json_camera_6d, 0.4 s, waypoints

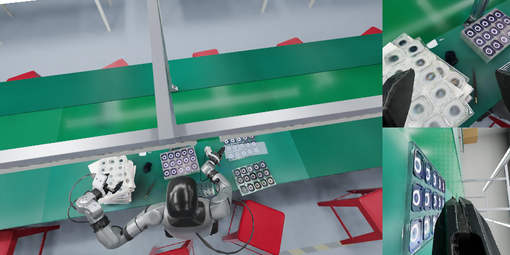R 204 130 1240, 62 -62 48, 17 -50 -85, 1. L -370 246 955, 38 -39 84, 90 35 -25, 80. Camera 1235, -2 -47 -88
{"right": {"position": [0.204, 0.130, 1.240], "rotation": [-0.764, -0.612, 0.203, 0.171, -0.496, -0.851], "gripper": 0.001}, "left": {"position": [-0.370, 0.246, 0.955], "rotation": [0.203, -0.852, -0.483, 0.903, 0.354, -0.245], "gripper": 0.080}}

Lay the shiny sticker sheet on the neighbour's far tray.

{"right": {"position": [0.225, 0.105, 1.258], "rotation": [-0.822, -0.546, 0.162, 0.181, -0.520, -0.835], "gripper": 0.000}, "left": {"position": [-0.370, 0.246, 0.955], "rotation": [0.203, -0.851, -0.484, 0.902, 0.354, -0.245], "gripper": 0.080}}
